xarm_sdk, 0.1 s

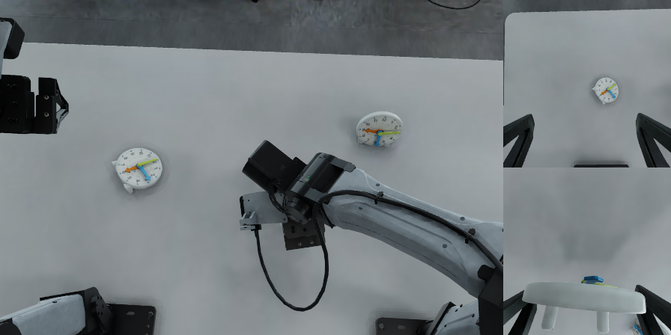R 214 -48 77, 17 0 -99, 97 19 16, 92. L 278 346 321, 46 1 -89, -1 -100 -1, 98. Camera 20 22 798, 36 2 -93, 5 -100 0
right.set_servo_cartesian([214.5, -48.3, 77.0, 170.6, 2.0, 100.6])
right.set_gripper_position(797)
left.set_servo_cartesian([278.3, 345.6, 320.7, -179.1, -27.5, -0.8])
left.set_gripper_position(849)

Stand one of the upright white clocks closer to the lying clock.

right.set_servo_cartesian([226.2, -27.9, 75.8, 169.0, -8.9, 99.3])
right.set_gripper_position(439)
left.set_servo_cartesian([278.4, 345.6, 320.8, -179.1, -27.6, -0.8])
left.set_gripper_position(850)
